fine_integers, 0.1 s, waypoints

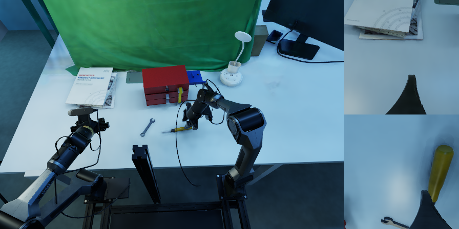R 289 -107 60, -4 33 -94, -98 -18 -2, 38. L 233 299 190, 76 9 -65, 12 -99 -1, 59. Camera -199 -25 914, 54 -1 -84, -2 -100 0
28945,-10716,5989,-22204,18516,3620,3770,23261,29870,18968,-27967,-1578,-12980,5945

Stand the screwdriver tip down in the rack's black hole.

28626,-10487,5969,-22170,18494,3829,3786,23218,29896,19203,-27899,-1518,-13048,6026
